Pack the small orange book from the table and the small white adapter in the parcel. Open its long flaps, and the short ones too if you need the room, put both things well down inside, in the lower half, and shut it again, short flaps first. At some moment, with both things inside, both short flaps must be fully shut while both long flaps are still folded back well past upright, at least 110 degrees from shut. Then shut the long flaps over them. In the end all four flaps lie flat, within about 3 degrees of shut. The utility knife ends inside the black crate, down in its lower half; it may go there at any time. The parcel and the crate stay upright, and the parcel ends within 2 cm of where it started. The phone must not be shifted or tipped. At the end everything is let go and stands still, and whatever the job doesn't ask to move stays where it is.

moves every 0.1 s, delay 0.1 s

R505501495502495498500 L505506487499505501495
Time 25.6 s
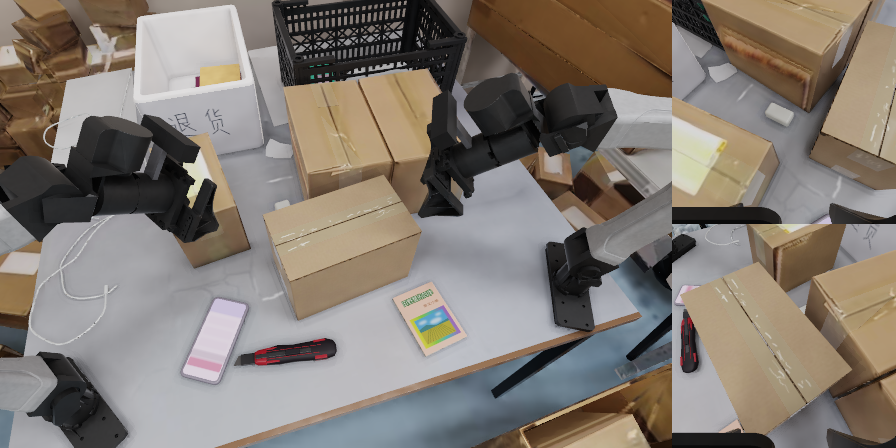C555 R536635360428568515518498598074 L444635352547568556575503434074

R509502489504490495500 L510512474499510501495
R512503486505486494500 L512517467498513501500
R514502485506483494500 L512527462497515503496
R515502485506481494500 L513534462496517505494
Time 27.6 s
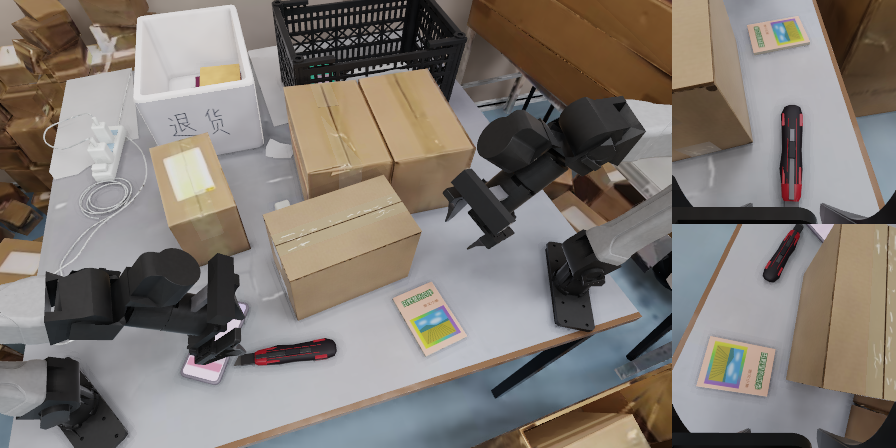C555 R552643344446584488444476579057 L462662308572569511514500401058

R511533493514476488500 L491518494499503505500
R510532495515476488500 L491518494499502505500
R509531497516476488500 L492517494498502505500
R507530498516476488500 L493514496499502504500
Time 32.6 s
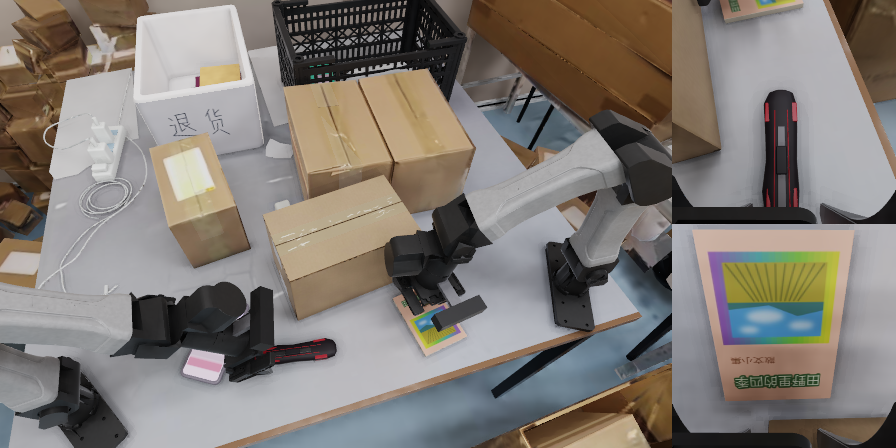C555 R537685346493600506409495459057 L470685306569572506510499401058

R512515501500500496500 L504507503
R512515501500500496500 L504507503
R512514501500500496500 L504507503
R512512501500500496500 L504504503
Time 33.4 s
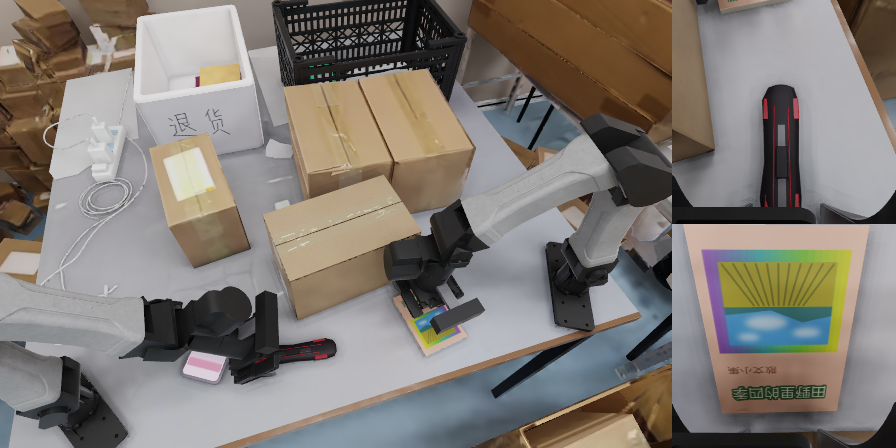C555 R538689346494600506409497459057 L471689306569572506510499401058

R506504500 L503498503
R502501500 L502499502
L502499502
hold
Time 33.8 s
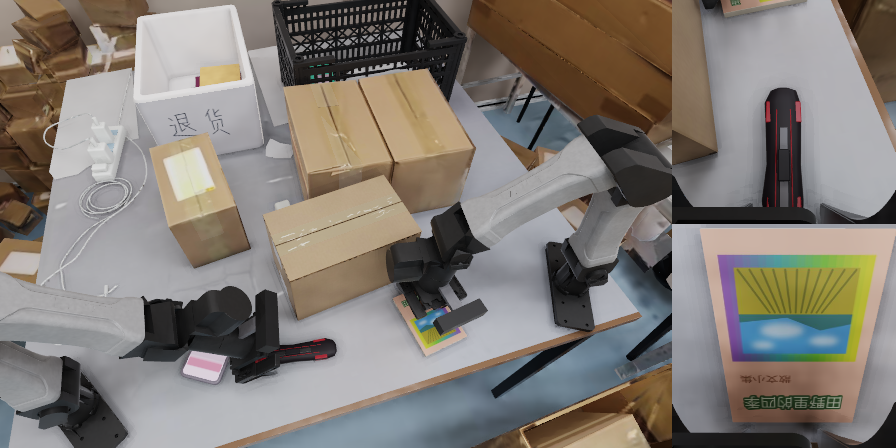C555 R540690347496600506409499459057 L472689307569572507511499401058

hold
hold
hold
R501499489 L501499500500499500460
R502499478 L501499500500499500460
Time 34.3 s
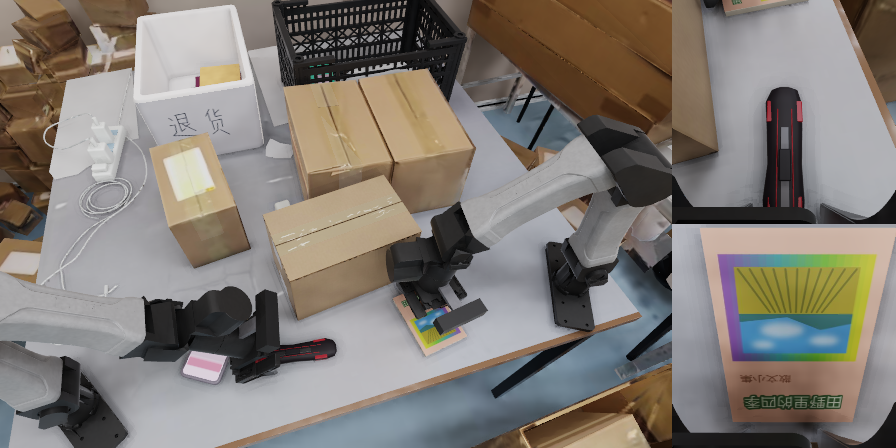C555 R540690347496600506409499459057 L472689307569572508512500401044

R504499470 L501499500500500500471
R506499466499502501500 L501499500500500500483
R508500466499504501500 L501499500500500500483
R510501464497504501500 L502499500500500500483
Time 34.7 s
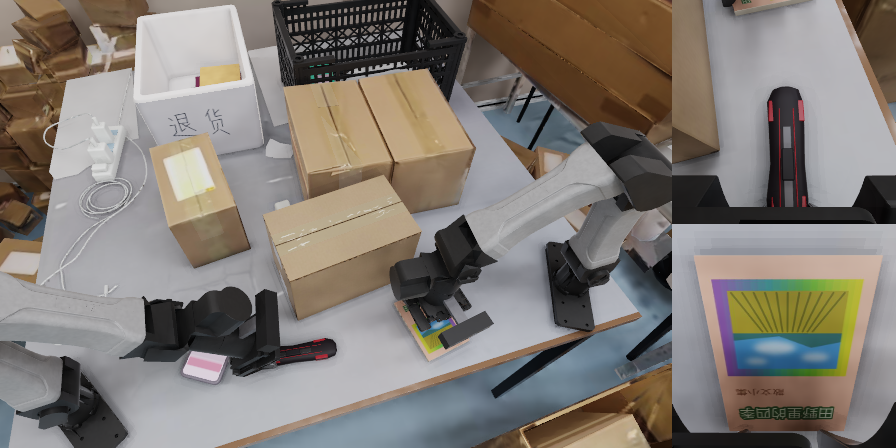C555 R541690339495599509410499457057 L472689307569572508512500401032

R512501462496504500500 L505487500
R513502462495504500500 L508474500
R515502462495504500500 L511463500
R516502462495505499500 L515454501501500495490
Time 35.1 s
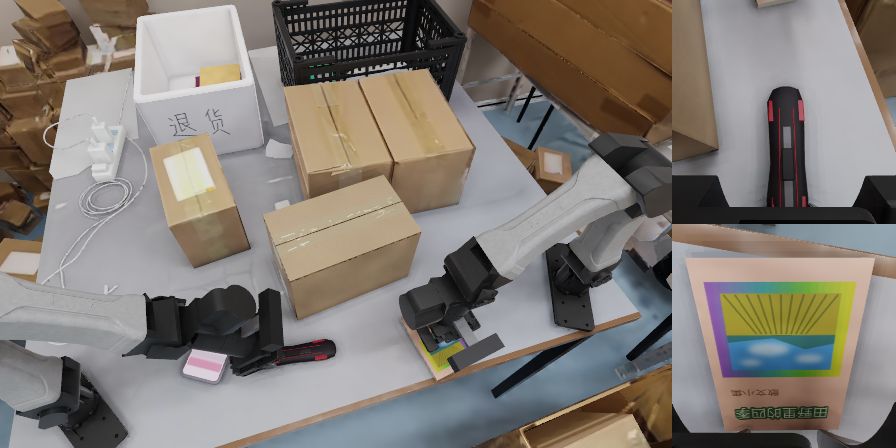C555 R543690330493599509410498457057 L471688306565576507512499401032

R513502473496504499500 L520449504502500492490
R510502482496504499500 L521450505503500491490
R507503489496504498500 L517456504503500492490
R507503490496503498500 L512467503502500494490
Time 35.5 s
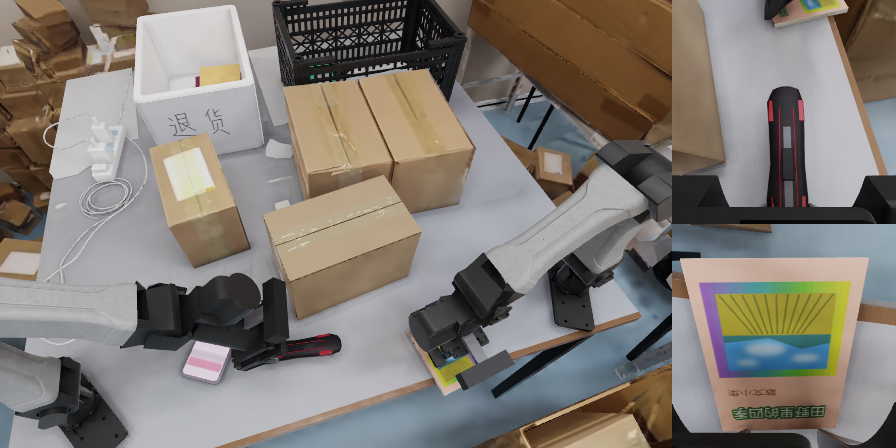C555 R544690325492599509409496459057 L474678306565575507512499401032

R507503489496502498500 L510470503502500494490
R506503489496502498500 L510471503502499494490
R506503490496501498500 L510470503502499494490
R505502492496501498500 L511469503502499494490
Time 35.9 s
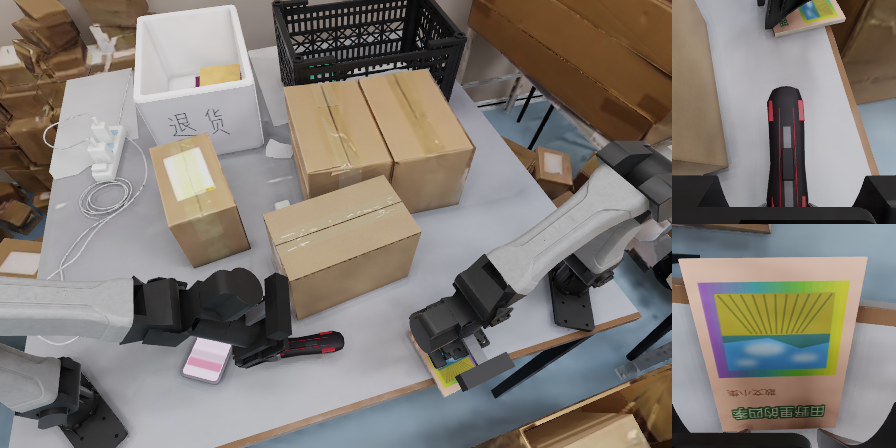C555 R545689324492599508408496460057 L475675306565576507512499401032

R504503493497500498500 L511469504502500493490
R504502493497500498500 L510470503502500493490
R504502494497500498500 L509471503502500494490
R503502495497500498500 L508473503502500494490
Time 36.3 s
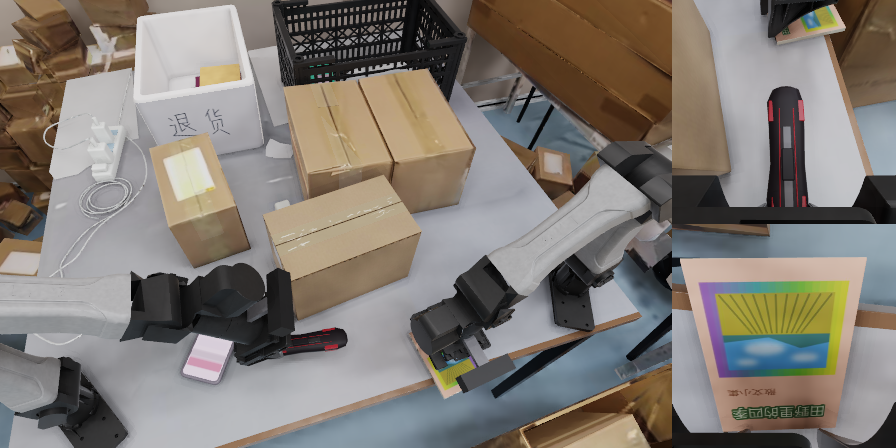C555 R545689324492599508408496461057 L476671306565576507512499401032

R503502496498500498500 L509475503502500493490
R502502496 L507478502502500494490
R502502496 L506479502502500494490
R502502496 L506479502502500494490
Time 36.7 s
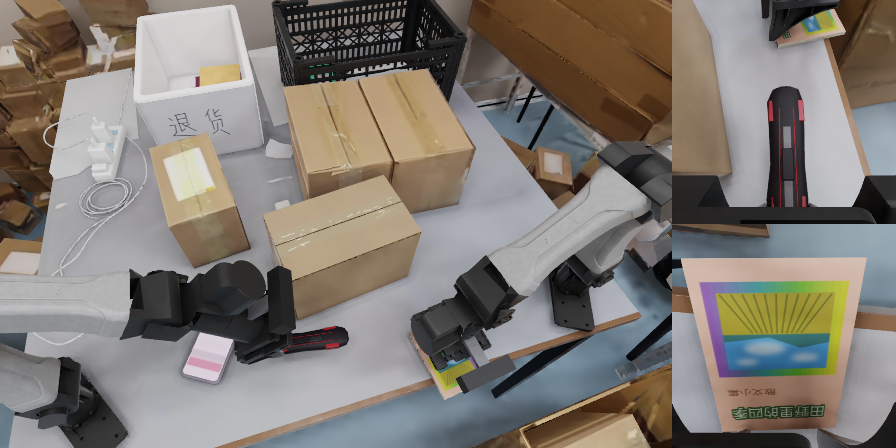C555 R545690323492599507408496461057 L477670306565575507512499401032

R502502496 L506479503502500494490
R502502497 L506482503502500495490
R502502497 L504489502501500497490
R502502497 L501497501
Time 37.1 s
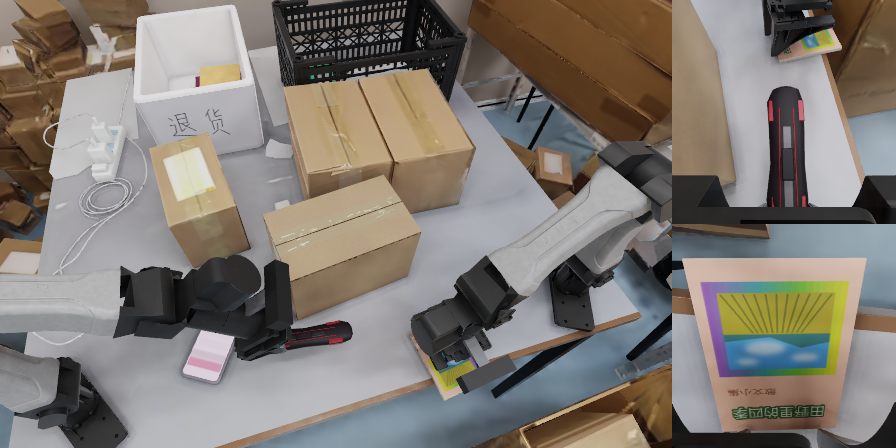C555 R546690323493599507408496462057 L479665307569572508512500401032

R502502497
R502502497
R502502497
R501502497
R501502497
R501502498
R501502497
R501489499
R500477501
R496465503
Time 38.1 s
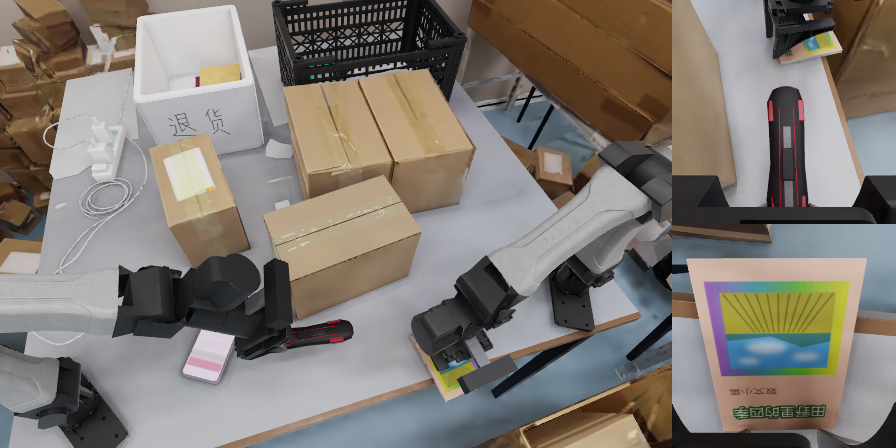C555 R548690322497600505408499462057 L479665307569572508512500401032

R483452508501499507500
R475451509497503513500 L508488501501500494490
R472456509493507517500 L517475503503500488490
R476466512495508515500 L519471503503500486490
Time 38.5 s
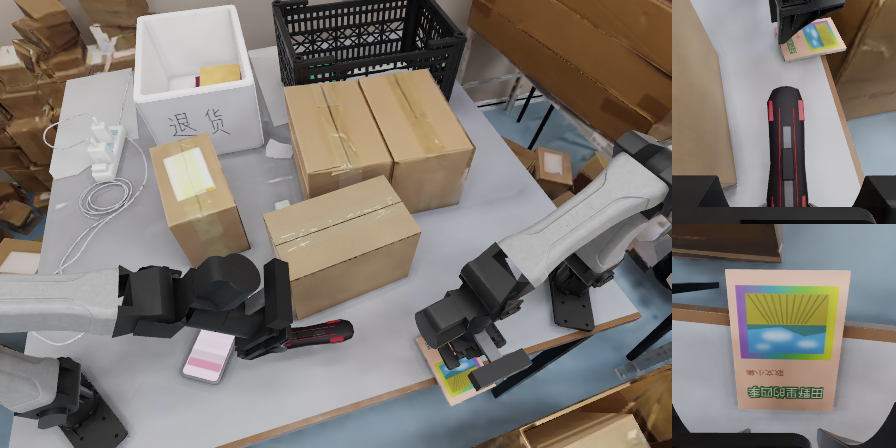C555 R549681320499600496407498464057 L480663307572569509512500401032

R478468514494510514500 L519464504503500484490
R479468513493512515500 L520460504503500482490
R480469515494511514500 L518464503502500484490
R483469516494512514500 L518462503502500484490
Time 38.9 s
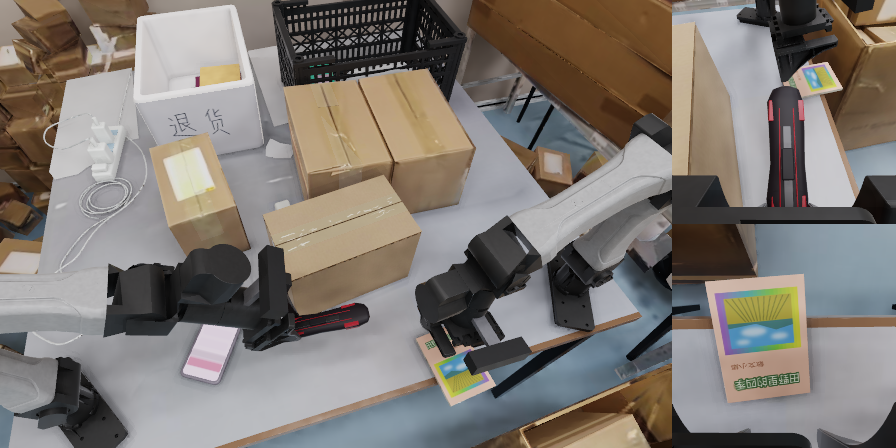C555 R546676319492599485404488473057 L486654309581557511512503401032

R485471516493513513500 L518460503502500482490
R487475518495512512500 L516465503502500484490
R491475519494513512500 L515462504501500484490
R491475519493514512500 L516462507501500483490
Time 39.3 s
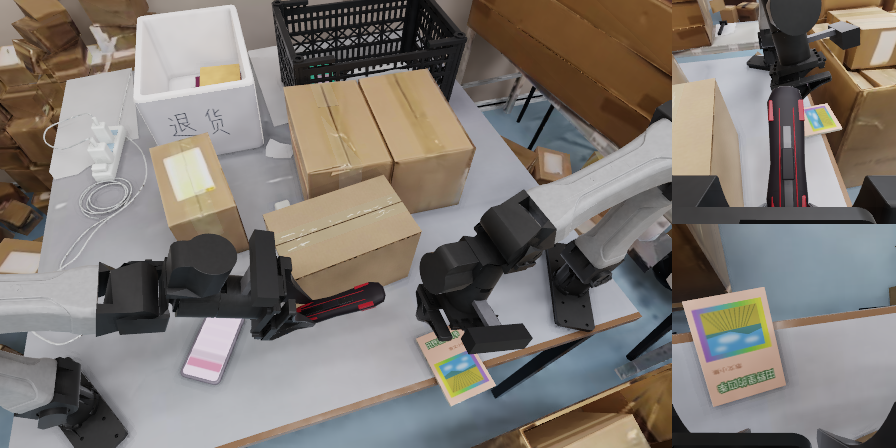C555 R543669318481594473404476486057 L492643310590542514513504401032

R493478520495513510500 L514467507501500485490
R492476520494514511500 L514468512501499484490
R493476520492516511500 L517469517501498482490
R494480521496514510500 L513479514500499486490
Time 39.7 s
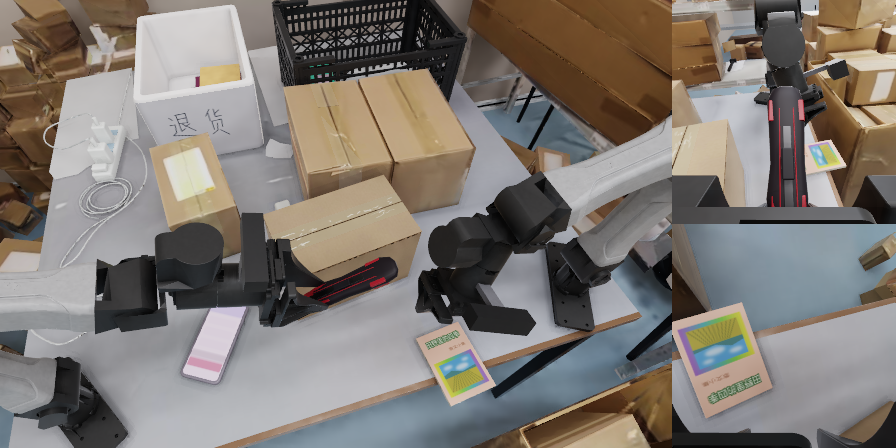C555 R542663318470588462405468500057 L497631313596523517516505401032

R495478521495514510500 L514490518499498489490
R495478521493516511500 L520495522499498488490
R495482522496514509500 L516499519499499491490
R495480522494515509500 L514498521499499490490
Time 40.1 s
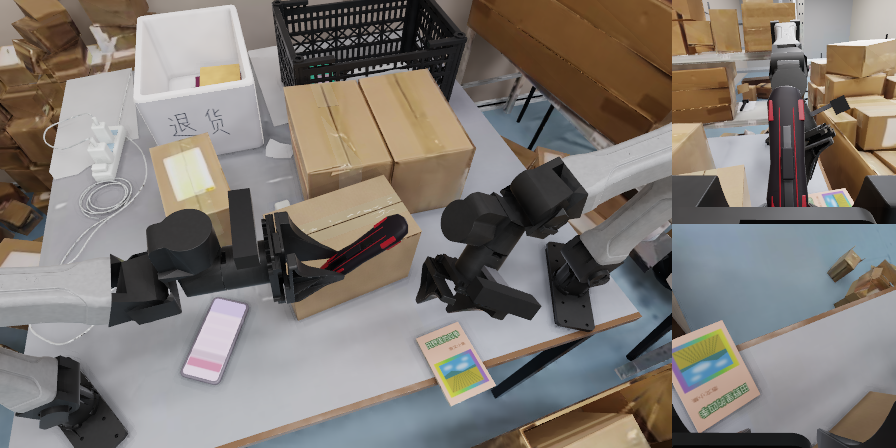C555 R541658319459579454409462515057 L502622320598503521521504402032

R494479521492517510500 L516489524500500486490
R496483522495515508500 L512493518500500490490
R497482521494516508505 L509500524500500491490
R494481522493517509505 L509497530501501487490
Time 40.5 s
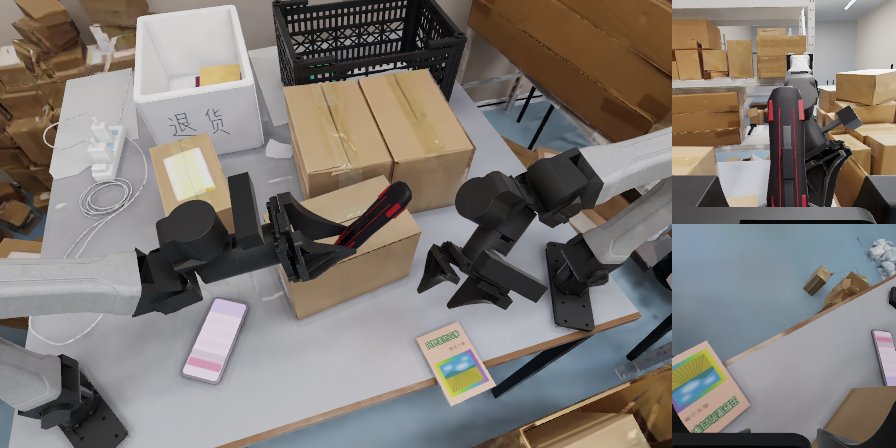C555 R540652319450569448414459529058 L506617327596488523524503403032

R495484523495516507500 L507500528501501489490
R495481523493517508500 L505510516498502497490
R493478523490519509500 L505511502498503501490
R493473525488521510500 L504505498499503500490
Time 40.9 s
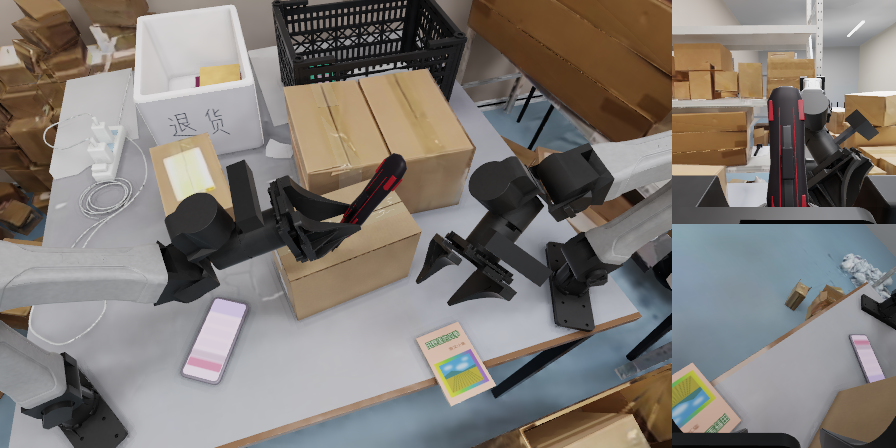C555 R539647320440558445420458543062 L507615335594477525526502403032

R493471526486522509500 L503504499
R493470527485522509500 L503505500
R493469528484522508500 L503505500
R494468528483522508500 L503505500
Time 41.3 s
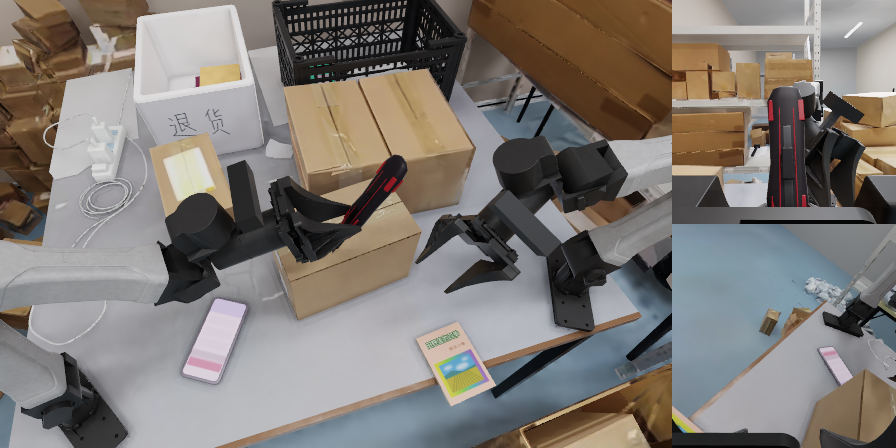C555 R537637322427539444432459561062 L508615335594476524525501403032

R494466529482522508500 L502504501
R495464531481522508500
R495463533480522507500
R496462534480522507500 L500499502
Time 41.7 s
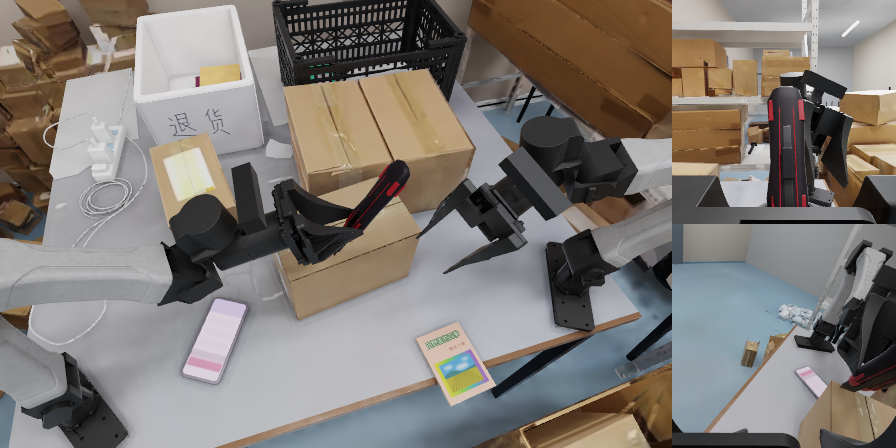C555 R535625326417519448444468577062 L508616334595477523523501403032

R497461535479522508500
R498463535480521507500
R499467535482520506500
R498472534484519505500
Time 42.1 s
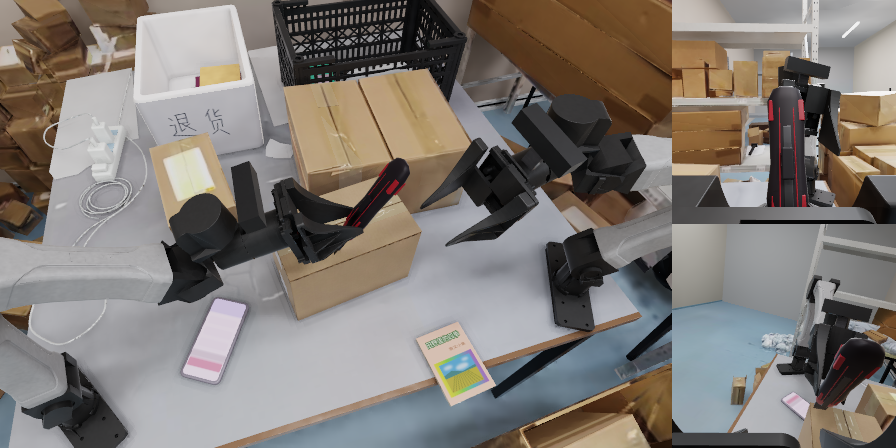C555 R534612330411502455455481587062 L508616335595477523524501403032

R498480530489517504500
R499481529491516504500
R499481530493517505500
R499479531494517506500
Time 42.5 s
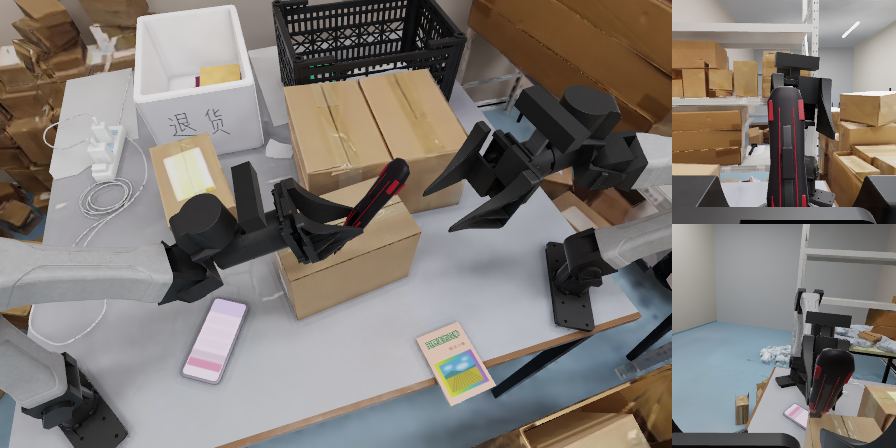C555 R534607332409495458459492591062 L508616335595477523524501403032

R499480530494517506500
R498482530495517506500
R498483530495517505500
R498484531495517505500
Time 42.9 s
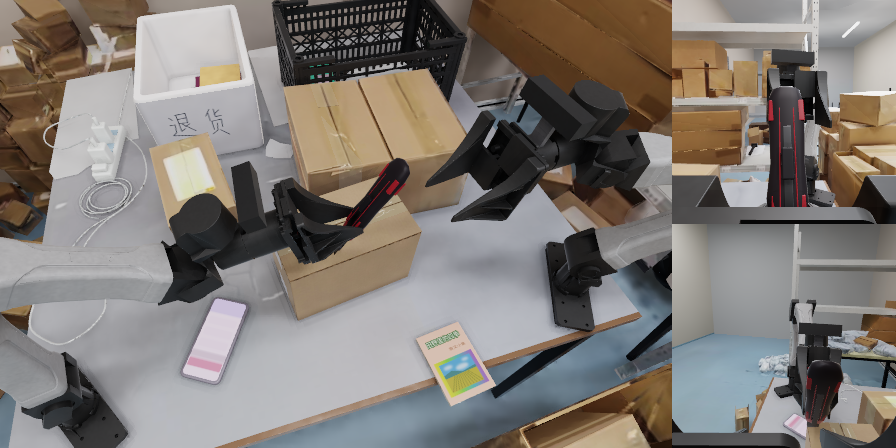C555 R535604333409490461461496592062 L508616335595477523524501403032

R498483531495517505500
R498484530497517505500
R498487528498516504500
R498487527499516505500
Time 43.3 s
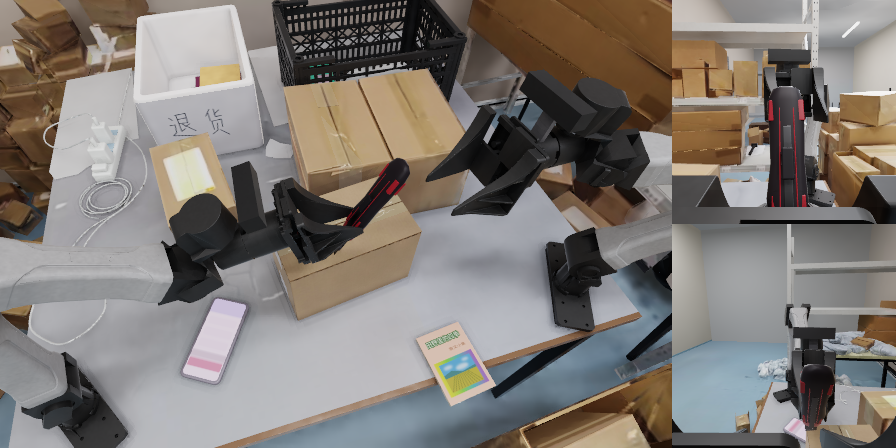C555 R535602335408488463463500593062 L508616335595477523524501403032

R499487527500515505500
R499488527500515505500
R498489526500515504500
R498491522500513504500
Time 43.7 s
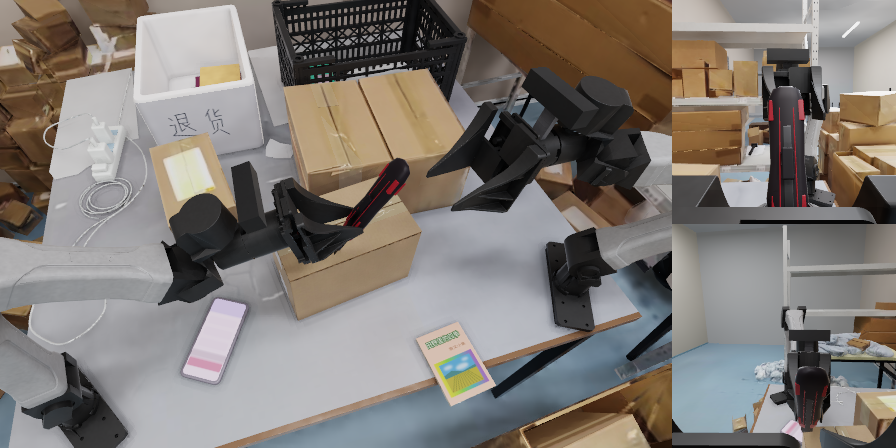C555 R535601336407487465465500594062 L508616335595477523524501403032

R497494518500511503500
R497497515500509501500
R498499510500506500500
R498500507500504500500
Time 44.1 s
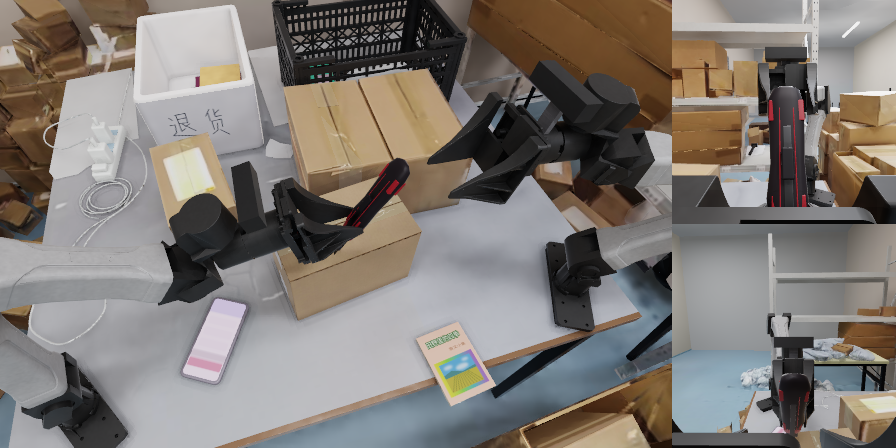C555 R535599340405484473473500596062 L508616335595477523524501403032

R499500503
hold
hold
hold
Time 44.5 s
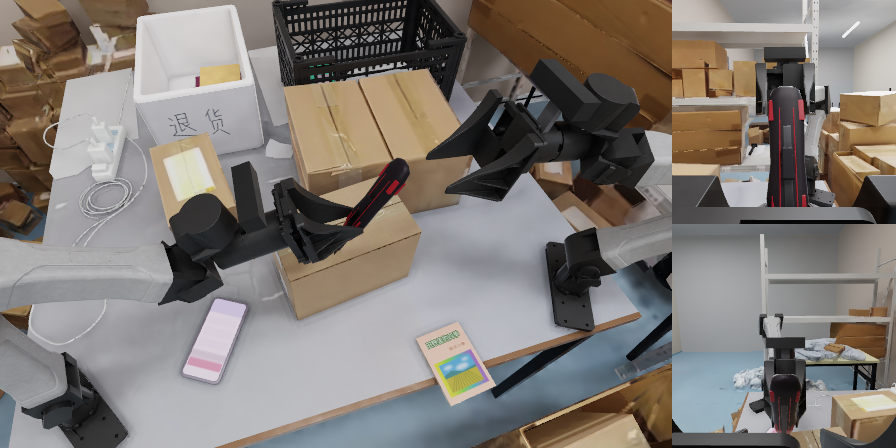C555 R534599342404484476476500597062 L508616335595477523524501403032

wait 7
R489497496
R478495493
R480493495
R480489497
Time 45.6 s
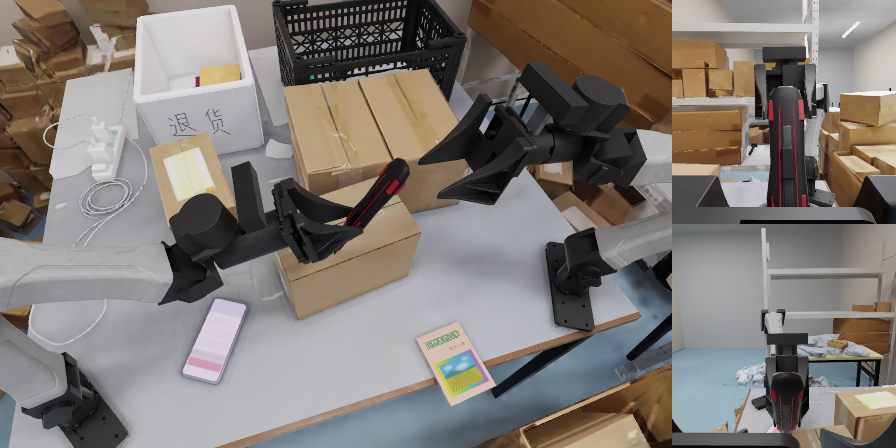C555 R531601340404487475474501597062 L508616335595477523524501403032

R481483498501502504500
R479482498501502504500
R485487499500502503500
R487488500500502503500
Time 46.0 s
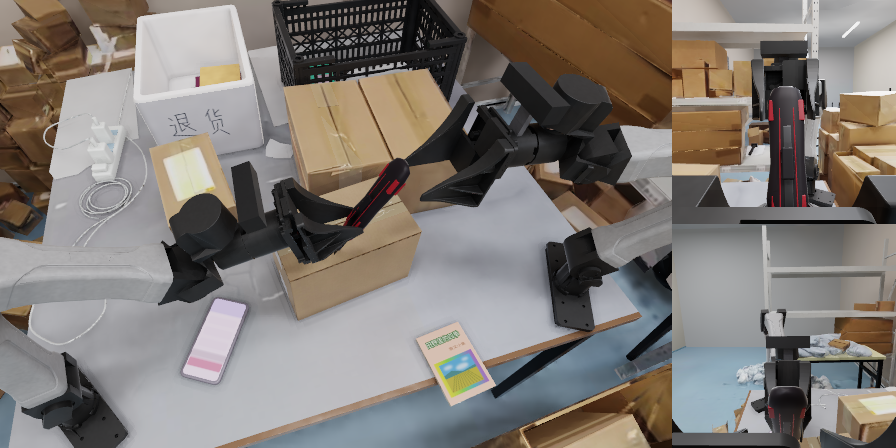C555 R525600339404487475474501597062 L508616335595477523524501403032

R488487499500502504500
R487487499500501504500
R488488499500501503500
R488489499
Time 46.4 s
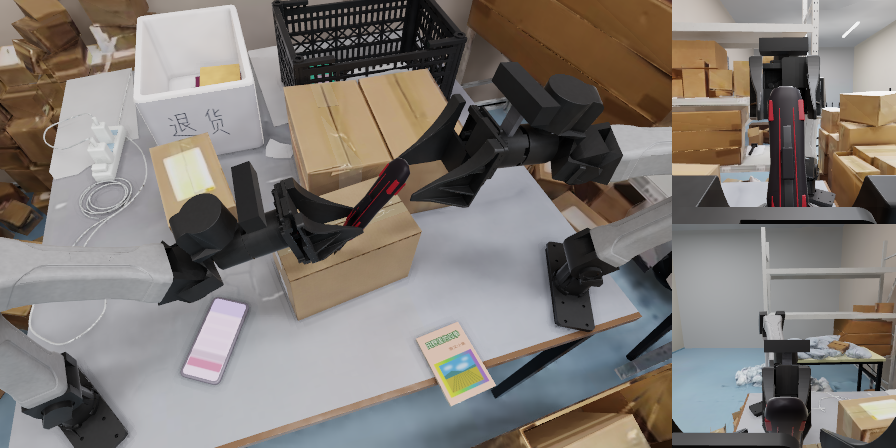C555 R522599339404486475475501597062 L508616335595477523524501403032

R489488498500501503500
R489488498500501503500
R492488499500502503500
R494489500500502503500
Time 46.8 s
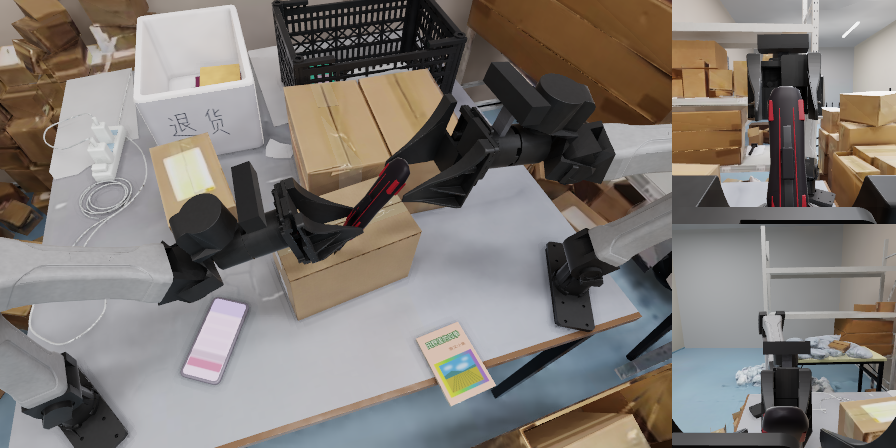C555 R519599338404486475475501597062 L508616335595477523524501403032

R496489501501502503500
R496490501501501503500
R497490500500501503500
R497491500
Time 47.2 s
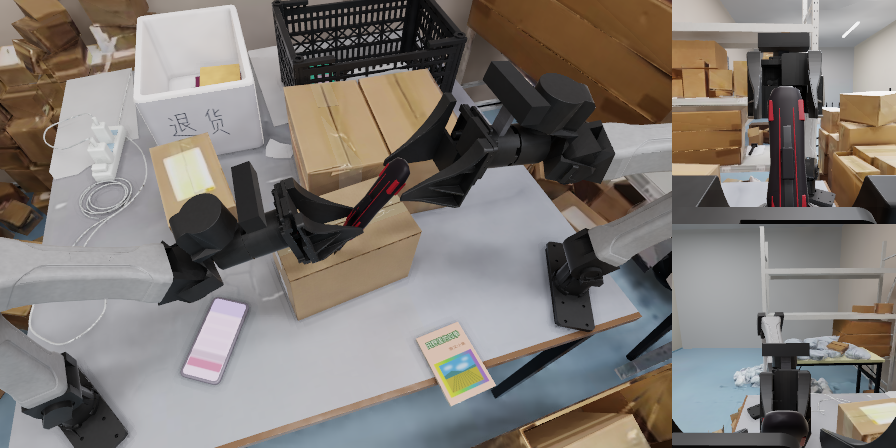C555 R518598338404486476475500597062 L508616335595477523524501403032

R497493500
R498495500
R499498500
hold
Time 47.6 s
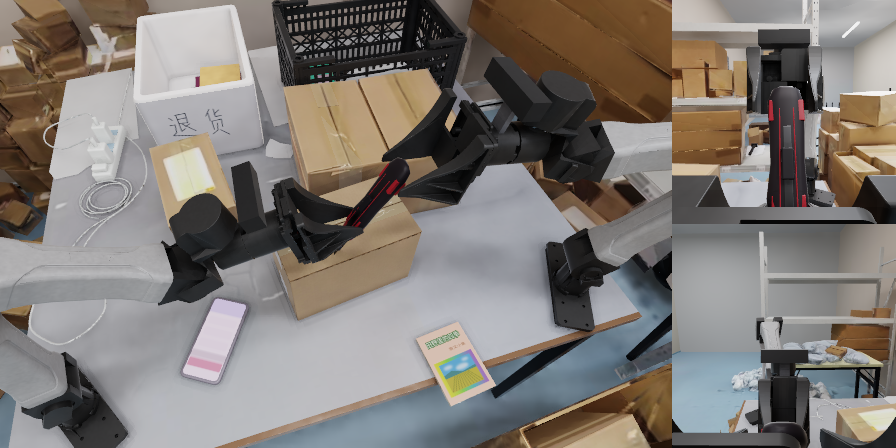C555 R518596338404484476476500597062 L508616335595477523524501403032

hold
R500499500500500500460
R500499500500500500460
R500500500500500500467
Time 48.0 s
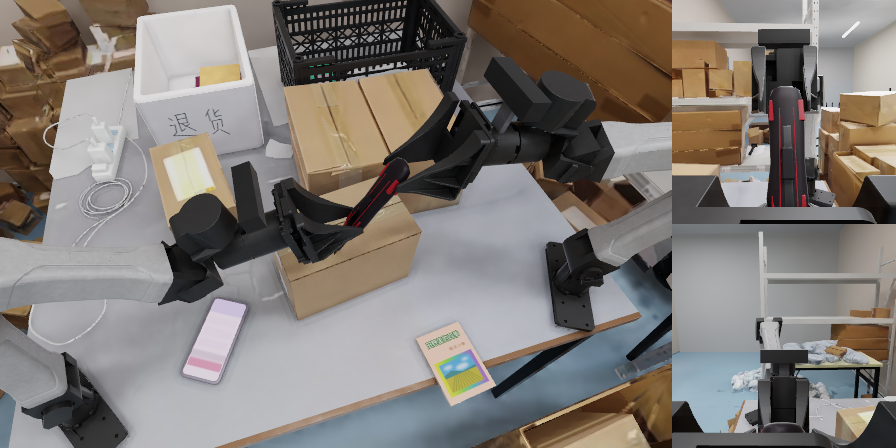C555 R518596338404484476476500597042 L508616335595477523524501403032

R500500500500500500480
R500500500500500500480
R500500500500500500480
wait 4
L500500499500500500524
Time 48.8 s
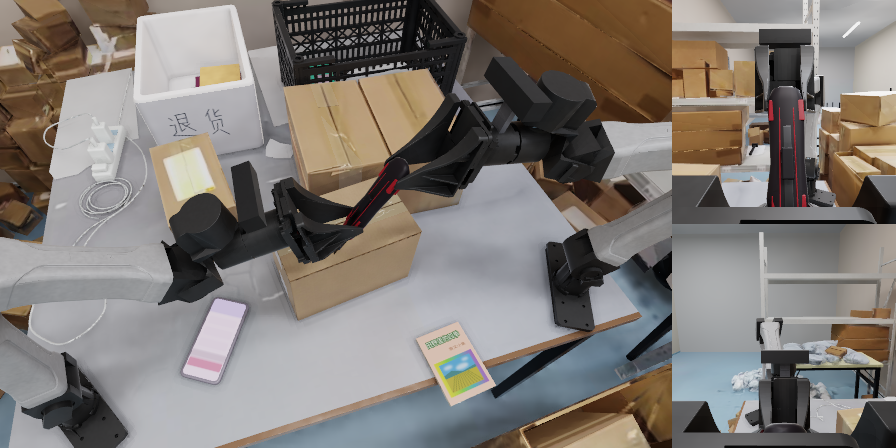C555 R518596338404484476476500597036 L508616335595477523524501403032

L500500499500500500524
L500500499500500500520
hold
hold
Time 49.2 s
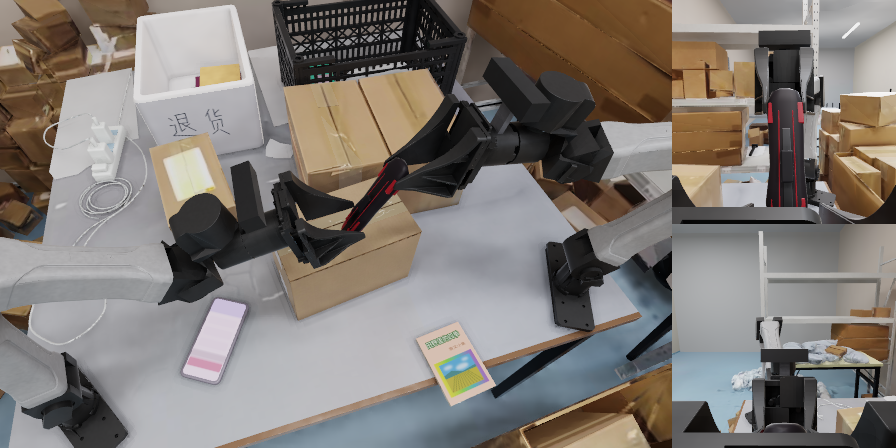C555 R517596338404484476476500597036 L508616335594476523524501403055

hold
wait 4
R511495504 L485498496
R521490507 L471496493
R522489506 L469496492
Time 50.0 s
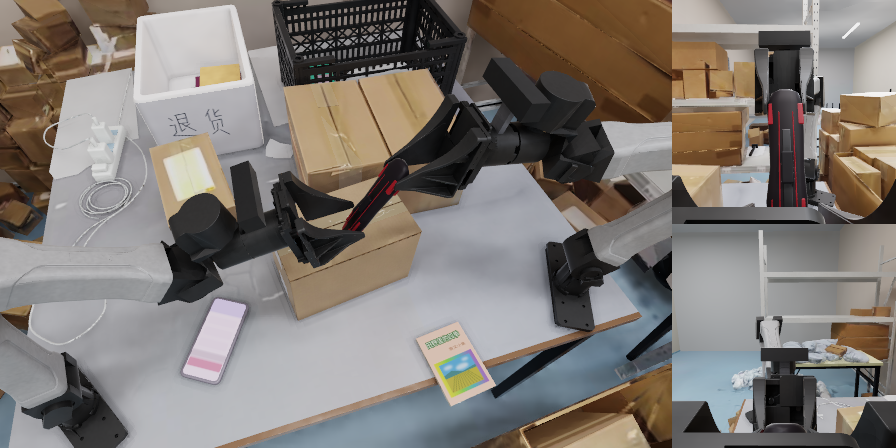C555 R519596339404486477477500597036 L506616334595477523524501403054

R526485507 L463495491
R528488507 L460500490
R522493506 L467506492499501503500
R512492517500502500490 L474510495494501502488
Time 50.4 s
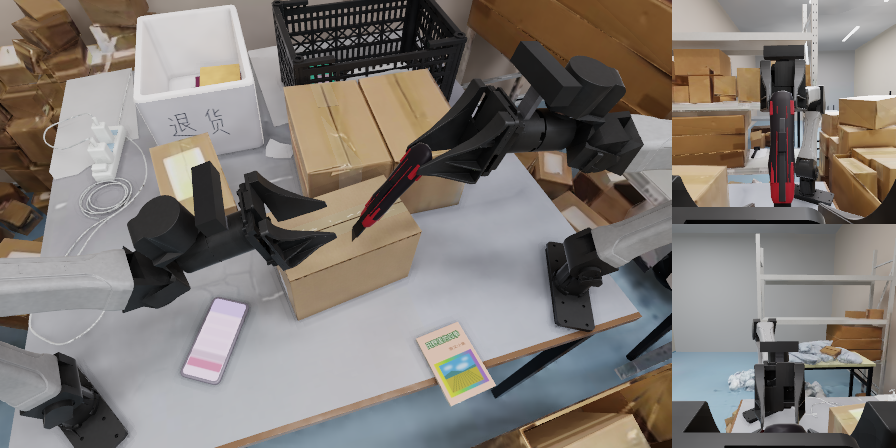C555 R526592342404484479478499598036 L496612332594475523525502403054

R502493528500507498490 L478517497488502502488
R497493538500511498490 L478525498483502502500
R496492530500509499490 L482521498486501501505
R496495533500510499490 L481521495485501501482
